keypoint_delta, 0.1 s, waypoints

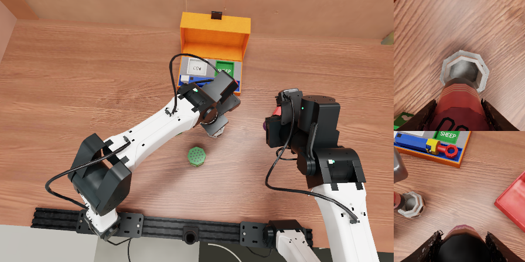R 210 593 228, -11 77 63, 98 0 18, 37. L 55 706 271, 22 96 19, 62 1 -78, 36. Camera 814, 1 95 32, 100 -1 0

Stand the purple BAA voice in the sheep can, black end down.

R500500500507501501494501499 L516504508502498507510499496
